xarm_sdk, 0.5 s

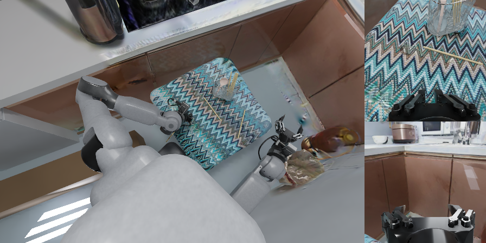R 657 -198 274, 95 14 -27, 15 -99 0, 88. L 376 217 88, 53 5 -85, 13 -99 2, 16. Camera 100 9 1148, 19 19 -96, 71 -71 0
right.set_servo_cartesian([656.9, -198.3, 274.3, 179.7, -74.4, 8.8])
right.set_gripper_position(850)
left.set_servo_cartesian([376.2, 217.2, 87.9, 178.6, -32.0, 8.1])
left.set_gripper_position(159)

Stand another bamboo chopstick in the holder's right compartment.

left.set_servo_cartesian([341.3, 228.0, 59.3, 179.9, -20.4, 7.7])
left.set_gripper_position(168)
